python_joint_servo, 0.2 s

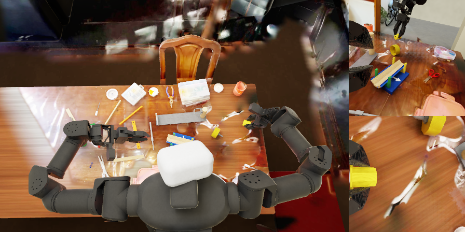R joints -45 -74 68 -86 -27 20 50, 418 -434 53, 15 31 -94, 89 -45 0, 35. L joints -1 74 -15 -103 -23 -64 -24, 294 168 231, 1 -86 -51, -23 49 -84, 29. Camera 28 25 1325, 33 0 -94, -2 -100 0
right.servo_j([-0.785, -1.297, 1.180, -1.494, -0.472, 0.355, 0.864])
right.gripper.move(0.035)
left.servo_j([-0.016, 1.288, -0.263, -1.799, -0.399, -1.113, -0.417])
left.gripper.move(0.029)

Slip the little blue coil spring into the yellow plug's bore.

right.servo_j([-0.793, -1.307, 1.173, -1.510, -0.476, 0.363, 0.869])
right.gripper.move(0.000)
left.servo_j([0.027, 1.478, -0.363, -1.810, -0.111, -0.980, -0.583])
left.gripper.move(0.027)
